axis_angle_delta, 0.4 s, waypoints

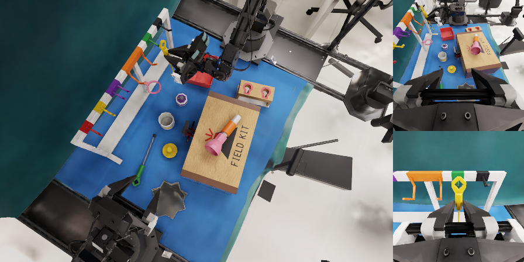R 186 -146 202, 99 3 -15, 4 -100 1, 16. L 2 254 276, 1 -87 -50, -100 -2 0, 68. Camera -118 201 891, 12 -22 -97, -87 -49 0

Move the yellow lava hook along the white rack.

right position: -2.5 0.4 2.9; rotation: 0.62 -0.08 0.78 0.5; gripper: 0.2
left position: 0.0 0.0 0.0; rotation: 0.53 -0.39 0.76 0.1
